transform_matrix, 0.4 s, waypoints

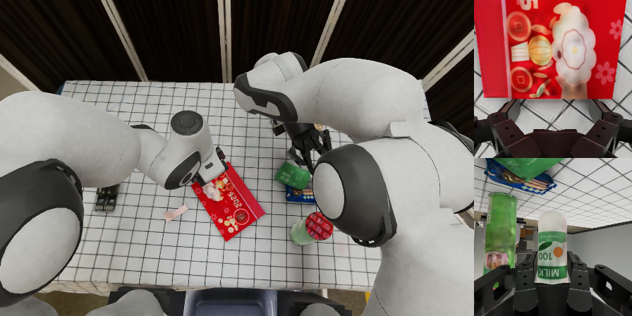R 424 -228 141, -78 -53 -34, 56 -83 0, 36. L 430 107 7, -1 -1 -100, -63 78 -1, 85. Camera 160 -14 838, 36 3 -93, 7 -100 0
right matrix: 0.281 0.562 -0.778 0.424 0.196 -0.827 -0.526 -0.228 -0.939 -0.004 -0.343 0.141; gripper: 0.036
left matrix: -0.776 -0.631 -0.008 0.430 -0.630 0.776 -0.013 0.107 0.015 -0.006 -1.000 0.007; gripper: 0.085

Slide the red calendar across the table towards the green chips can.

right matrix: 0.280 0.561 -0.779 0.424 0.197 -0.828 -0.526 -0.228 -0.940 -0.006 -0.342 0.141; gripper: 0.000
left matrix: -0.767 -0.642 -0.001 0.395 -0.642 0.767 -0.004 0.088 0.003 -0.003 -1.000 0.012
